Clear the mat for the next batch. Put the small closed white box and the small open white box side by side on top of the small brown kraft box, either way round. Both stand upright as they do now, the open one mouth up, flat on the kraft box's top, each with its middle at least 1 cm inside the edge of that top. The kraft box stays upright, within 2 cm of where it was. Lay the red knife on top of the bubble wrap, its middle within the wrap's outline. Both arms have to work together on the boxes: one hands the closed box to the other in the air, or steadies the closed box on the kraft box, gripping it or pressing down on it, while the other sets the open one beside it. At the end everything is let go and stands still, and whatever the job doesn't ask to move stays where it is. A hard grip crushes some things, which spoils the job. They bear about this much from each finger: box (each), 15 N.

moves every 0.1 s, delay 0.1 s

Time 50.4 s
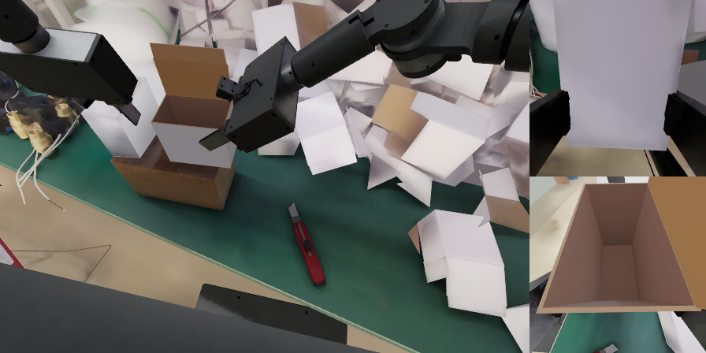C557 R478583328427567511515501599069e585516276 L436586336506596526598499482059e373543313 E512558

R489500508 L500511500
R490500507500502500500 L500510500
R492500505 L500508500
R494500504500501500500 L500506500
R497504502 L500503500e503508503
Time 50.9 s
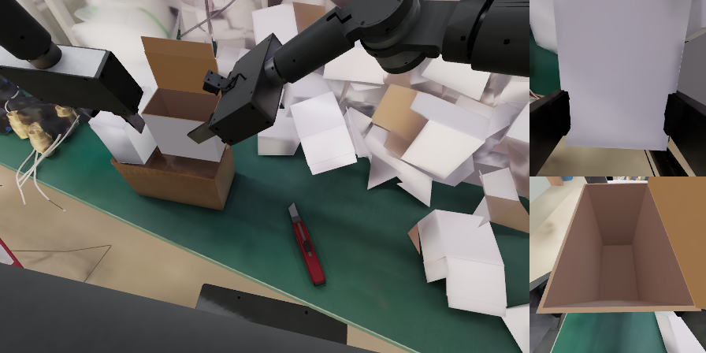C557 R473583332427567514519501598069e579518276 L436590336506596527598499481059e373546313 E512558

R499507500 Le504508503
R500507500
R500506500
R500505500
R500505500
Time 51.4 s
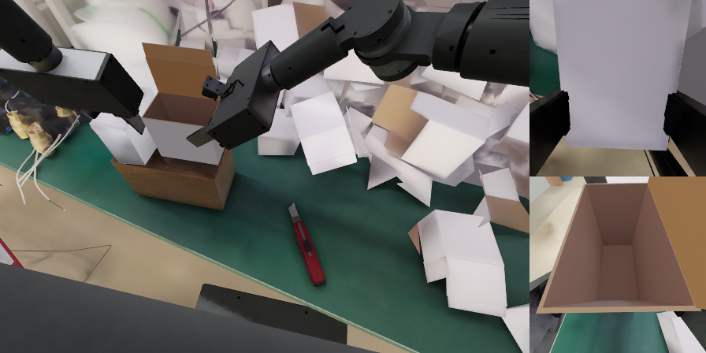C557 R473586332427567513519501598069e579520277 L436590336506596527598499481059e373548314 E512558

R500505501e505506504
R500504501e505506504
R500504500 Le504507503
R500503500 Le505508503
R500503500
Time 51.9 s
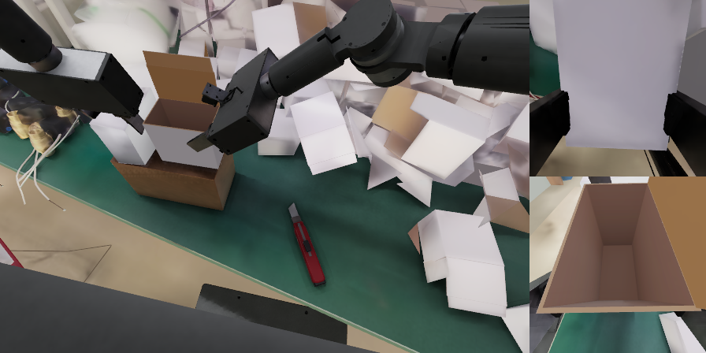C557 R472589331427567513519501598069e579522279 L437590336506596527598499481059e374549314 E512558

R500503500
R500503500
R500503500
R500503500
R500503500
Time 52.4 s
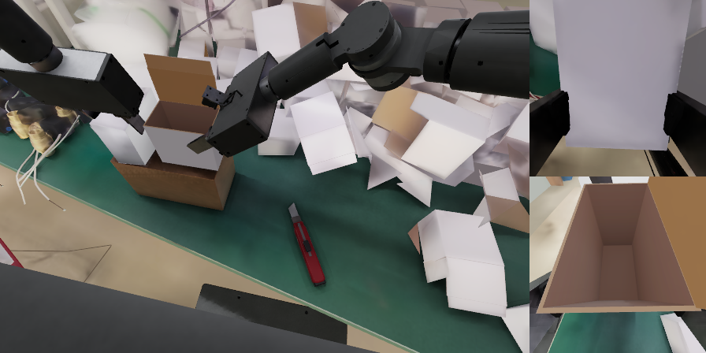C557 R472590331427567513519501598069e580523279 L436590336506596527598499481059e374550314 E512558

R501503500 Le505507503
R501503500 Le505508503
R500503501
R500502500
hold
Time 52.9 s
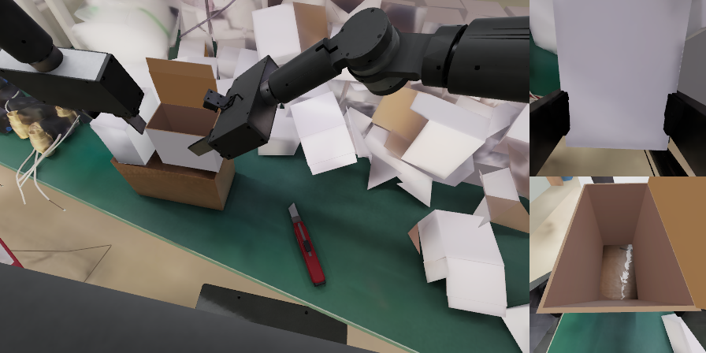C557 R472592331427567513519502598069e580524279 L437590336506596527598499481059e375551315 E512558

hold
hold
hold
R500500501500500500517
R500500500500500500517
R500500500500500500506
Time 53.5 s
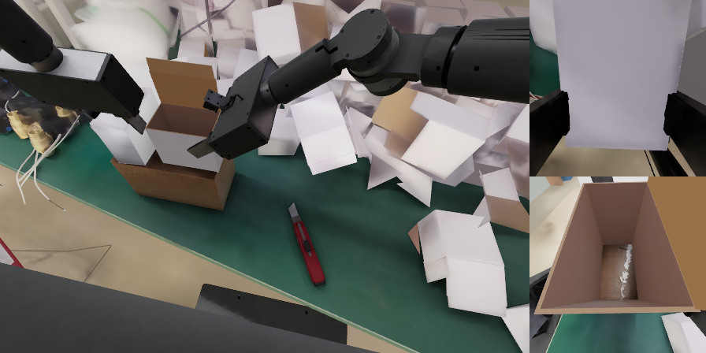C557 R472592331427567513519501598086e580524279 L437590336506596527598499481059e375551315 E512558

hold
hold
hold
hold
hold
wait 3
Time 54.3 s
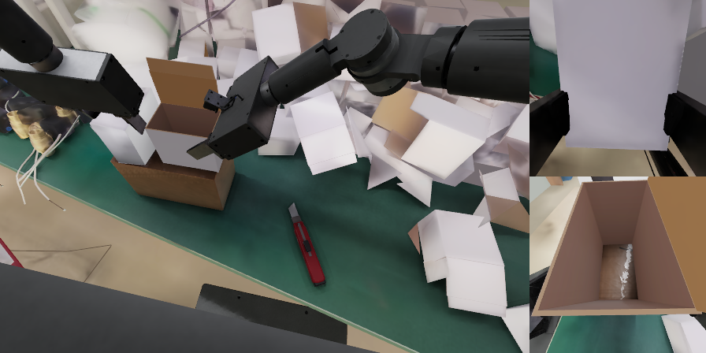C557 R472592331427567513519501598086e580524279 L437590336506596527598499481059e375552315 E512558

R502498500 L499500500500500500527
R504496499 L499500500500500500527
R506494499 L500500500500500500509
R508493499
R508492499 L500494499
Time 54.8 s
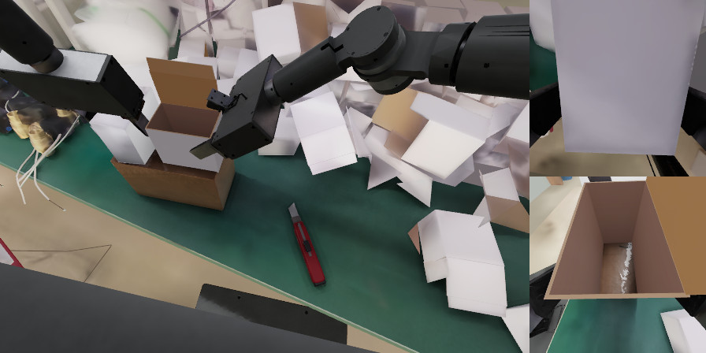C557 R475590331427567513519501598086e582522279 L436591336506596527598500481086e376552315 E512558

R508491499 L500488497
R509492498 L500486496e507496503
R509492498 L499486497e507496503
R509492499 L499486497
R509492499 L499486496
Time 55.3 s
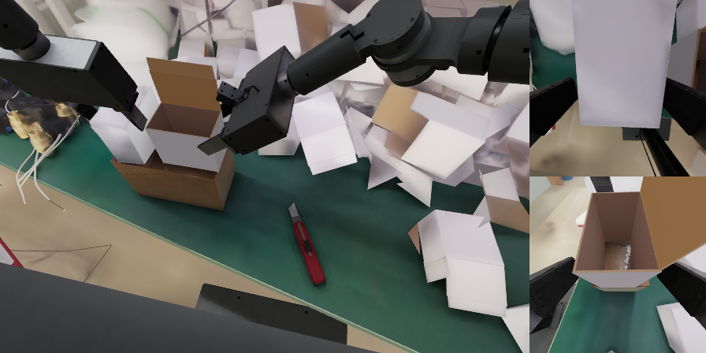C557 R479586330427567513519501598086e586519278 L436584334505596527598500481086e377549316 E512558

R508492499 L500486496
R505495499 L500491498
R506494499 L500492498
R509491499 L499490498
R510489499 L499488497
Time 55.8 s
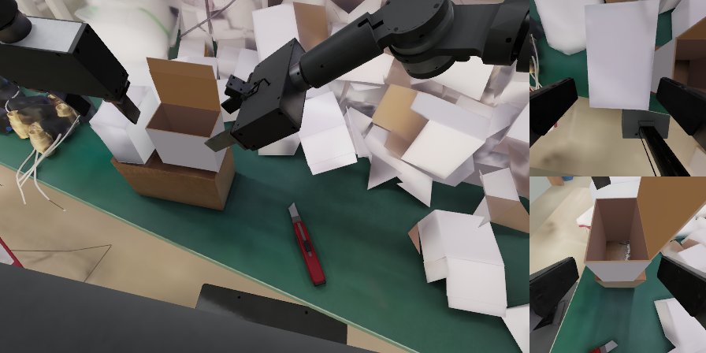C557 R483583329427567513519501598086e590516276 L435578333505596527598500481086e379545316 E512558

R511490498 L500488497
R511490498 L500488497
R510490498 L499488497
R510490498 L499487497
R511490498 L500487497
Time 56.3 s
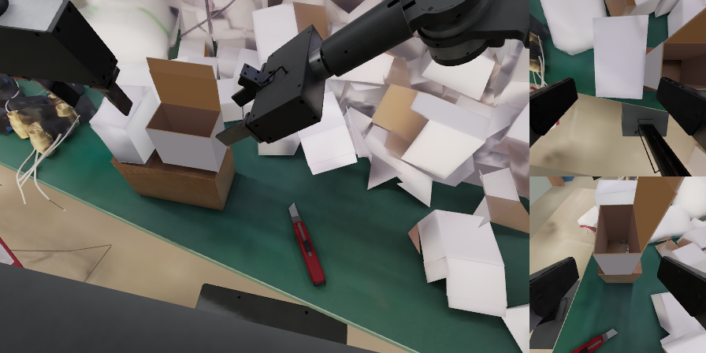C557 R488578328427567513519501598086e594512274 L435572331505596527598500481086e380541316 E512558

R507493499 L500492498
R503497500 L500497500
hold
hold
hold
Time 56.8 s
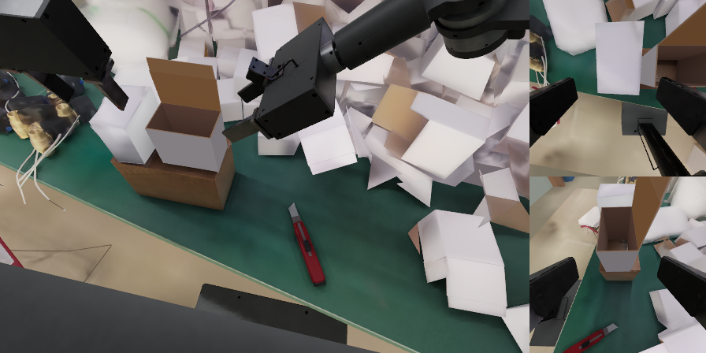C557 R490576328427567513519501598086e599508271 L435570331505596526598500481086e380539316 E512558

R504455510502505507500e513487490
R518350519507514524500e541461463
R516377514506511520500e533469469
R527351494509508524500e537470457
R519394489506505517500e527480469
R520407485506504515500e522485471
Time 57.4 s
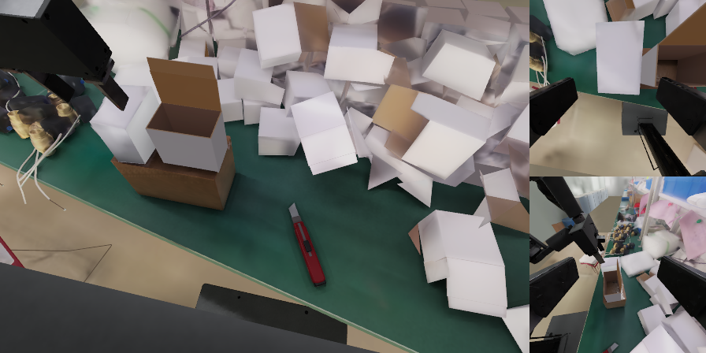C557 R501509331412533534536500593086e612497258 L435570331505596526598500481086e381539316 E512558

R510453487503501507500e511492484
R505479496502501503500
hold
hold
hold
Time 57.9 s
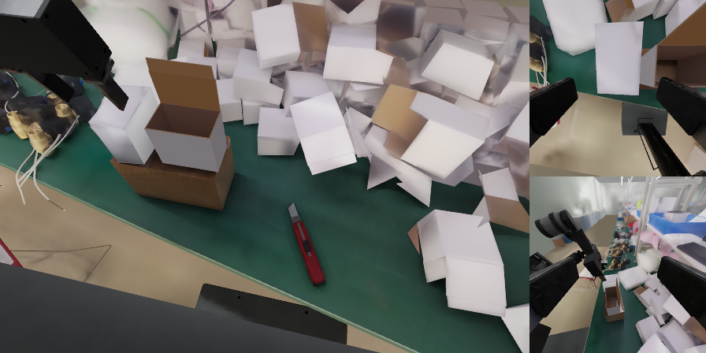C557 R503498327410527535536500593086e617494252 L435570331505596526598500481086e381538316 E512558

hold
L500495499
L500488499
L500486499
L500486499
L500486499e498484494
L499486499e497483493
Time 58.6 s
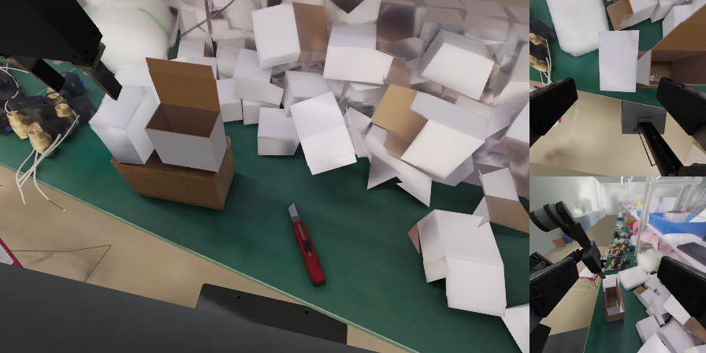C557 R503498327410527535536500593086e617494252 L435563330505596527598500481086e382534315 E512558

L499485499
L500489499
L500489499
L500487499
L500486499e498484492
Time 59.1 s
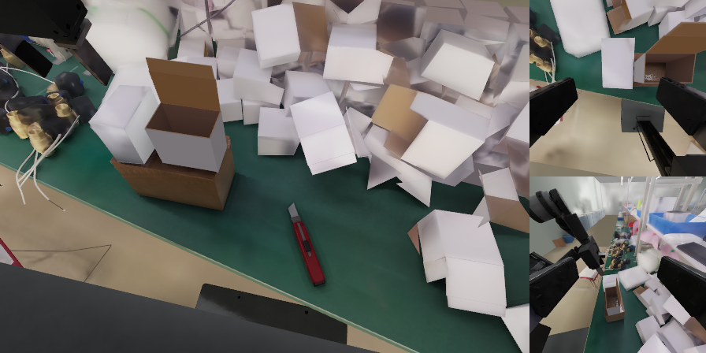C557 R503498327410527535536500593086e617494252 L435556330506596527598499481086e382528312 E512558

L500486499e497483491
L499485500
L500485499
L500486499
L500489499
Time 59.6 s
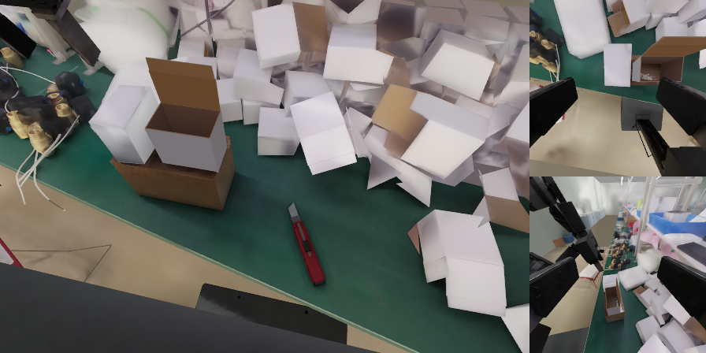C557 R503498327410527535536500593086e617494252 L435549329506596527598499481086e382522310 E512558

L500495500e498492494
Le496495495
hold
hold
hold
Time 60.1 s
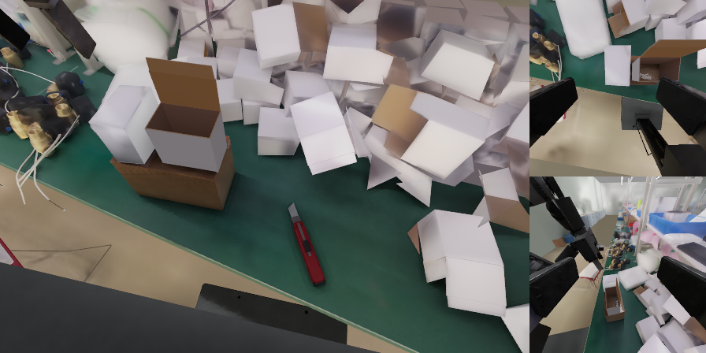C557 R503498327410527535536500593086e617494251 L435548329506596527598500481086e383519309 E512558

B498497494
B496495489
B493493484
B492491482
B490491481
B490491480
B490491480
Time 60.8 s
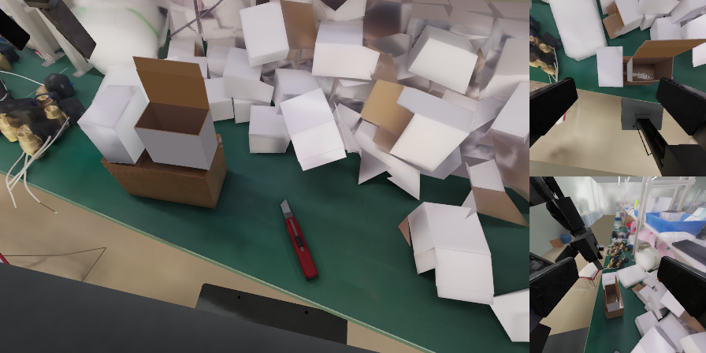C557 R504499325410527535537500593086e617495248 L436549327506596527598499481086e383520306 E512558

B490491480
B490491480
B490491480
B490491480
B493493486
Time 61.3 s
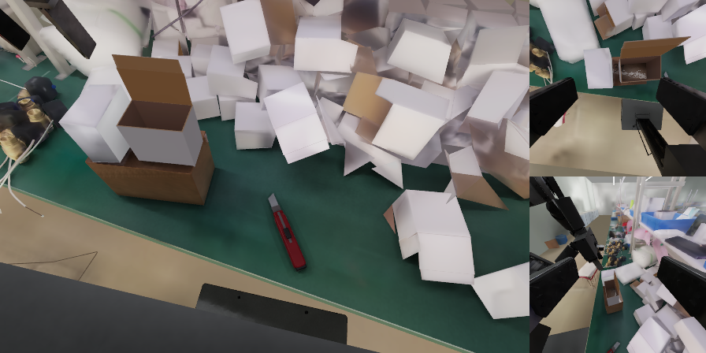C556 R504495326410527536537500593086e616491251 L436545329506596527598499480086e382517308 E512558

B495496491
hold
hold
hold
hold
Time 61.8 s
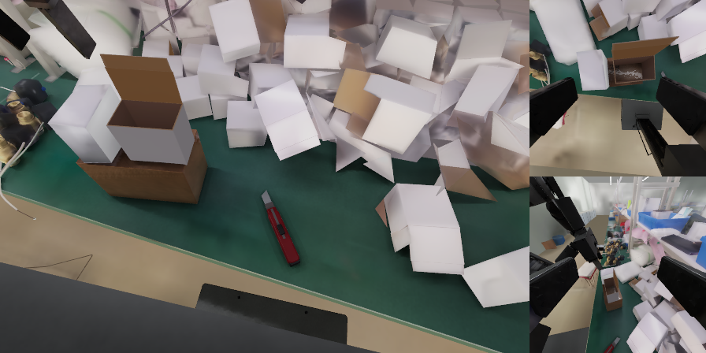C557 R502496329410527535536500593086e615492253 L434546331506596527598499481086e381518310 E512558

hold
L501501499500501501500e501499500
L505503498500505501500e502499500
L511506498499510502500e503499501
L516509497498515503500e505498501
L520511495498519503500e506498501
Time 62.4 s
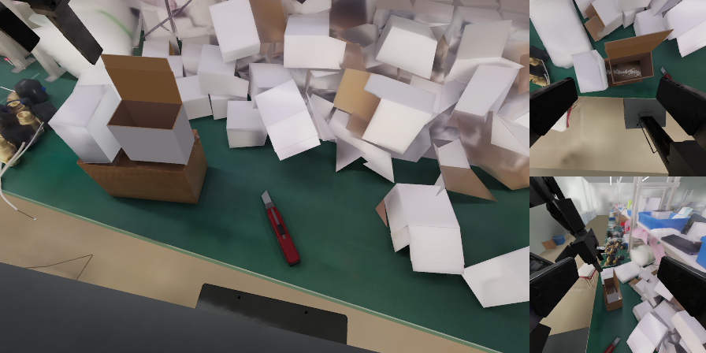C557 R502496329410527535536500593086e615492253 L438548330507597524595502467086e382517310 E512558

L523513493498522503500e507499501
L525516492497524503500e508498502
L526518491496526503500e509498502
L526519490496527503500e509498502
L526519489497527502500e510498502
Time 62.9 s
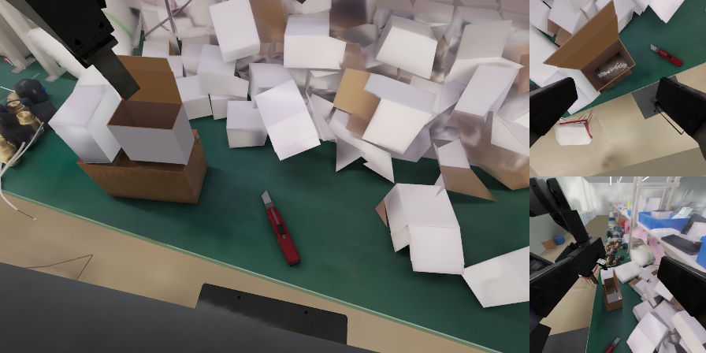C557 R502496329410527535536500593086e615492253 L451557326511598515569503428086e386516310 E512558

L525519488497526501500e509498502
L524518488497525501500e510498501
L522517488497524501500e510498501
L519516489497521500500e508499501
L516514491498518499500e506500501
